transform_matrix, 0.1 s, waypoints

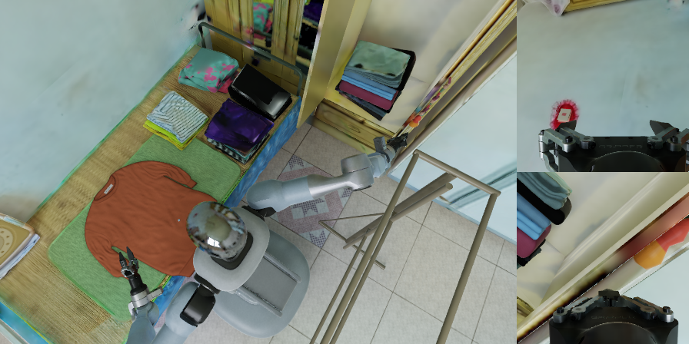R -374 -919 337, -25 -93 -26, -67 -3 74, 0. L 414 232 305, 75 -54 38, 31 -22 -93, 102. Camera -170 87 1613, 21 -32 -92, -84 -54 0
right matrix: 0.696 -0.674 -0.248 -0.374 -0.357 -0.026 -0.934 -0.919 0.623 0.738 -0.259 0.337; gripper: 0.000
left matrix: -0.582 0.310 0.751 0.414 -0.813 -0.219 -0.540 0.232 -0.003 -0.925 0.380 0.305; gripper: 0.102

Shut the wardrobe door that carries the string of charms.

right matrix: 0.658 -0.721 -0.217 -0.331 -0.314 -0.001 -0.949 -0.947 0.684 0.693 -0.227 0.338
left matrix: -0.585 0.315 0.747 0.414 -0.811 -0.230 -0.538 0.232 0.003 -0.921 0.390 0.305; gripper: 0.103
